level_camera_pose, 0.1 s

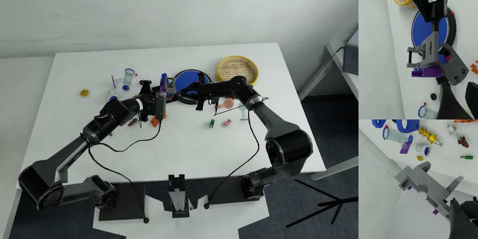R 11 683 472, -84 49 24, -7 34 -94, 16. L -96 648 431, 37 66 66, -15 74 -66, 20. Camera 924, -1 89 46, 100 1 0
R503671368416549524493534406016 L476662358537566566485574434020

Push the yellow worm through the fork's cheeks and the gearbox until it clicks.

R502671376417550525500545411000 L469660362539569561495568427020
